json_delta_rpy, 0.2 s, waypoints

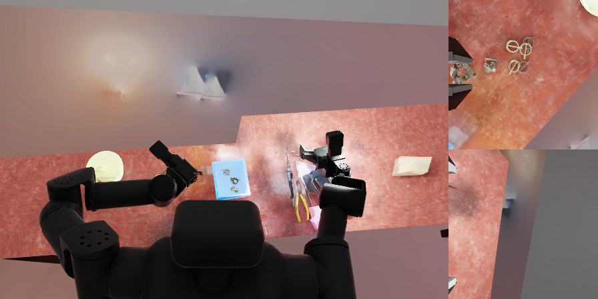R 470 -329 139, 80 21 -57, 27 -96 2, 107. L 325 143 74, 11 12 -99, 76 -65 0, 26. Camera 1 -10 1259, 35 0 -94, 4 -100 1

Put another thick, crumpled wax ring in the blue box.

{"left": {"position": {"x": -0.1, "y": -1.6, "z": 1.1}, "rotation": {"roll": 0.0, "pitch": -0.1, "yaw": -1.0}, "grip": 0.15}}
